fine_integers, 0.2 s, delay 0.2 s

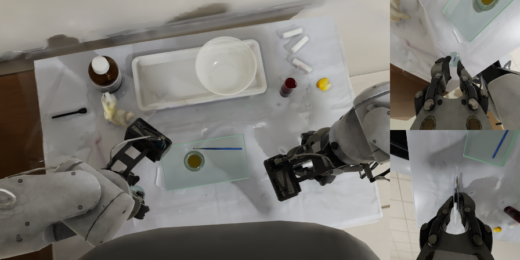R 321 -182 18, -12 37 -92, 94 33 1, 11. L 276 109 49, 13 -12 -98, -61 -79 2, 12. Camera 184 5 997, 21 -1 -98, -3 -100 0
32120,-18163,1785,-16206,-22878,-3368,1060,27640,10929,4930,28953,-9858,2518,1205

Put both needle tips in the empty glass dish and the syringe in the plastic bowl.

32937,-17960,7901,-16001,-21506,-6430,0,28047,9710,10939,26938,-6898,2951,1113
